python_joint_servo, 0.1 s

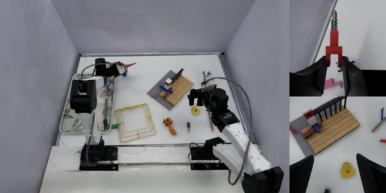R joints 14 42 32 -12 0 0, 280 -232 197, 89 23 -39, 25 -97 0, 82. L joints -1 117 70 24 50 57, 535 187 122, 58 -77 -25, -72 -35 -60, 27. Camera -173 54 959, 50 0 -87, -1 -100 0
right.servo_j([0.248, 0.727, 0.552, -0.211, -0.004, -0.002])
right.gripper.move(0.082)
left.servo_j([-0.017, 2.048, 1.227, 0.427, 0.867, 0.999])
left.gripper.move(0.027)

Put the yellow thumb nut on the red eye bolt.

right.gripper.move(0.083)
left.servo_j([-0.068, 2.133, 1.288, 0.574, 0.996, 1.122])
left.gripper.move(0.000)
